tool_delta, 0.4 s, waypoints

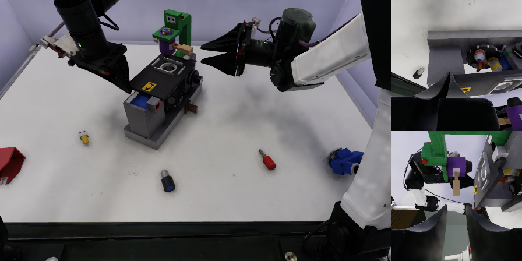R 35 283 473, -98 -2 22, -1 100 1, 32. L -159 345 420, 7 99 11, 39 -12 91, 0. Camera 483, 2 76 65, 100 -3 0

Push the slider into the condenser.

R500500500500500500501 L503519494493501500500
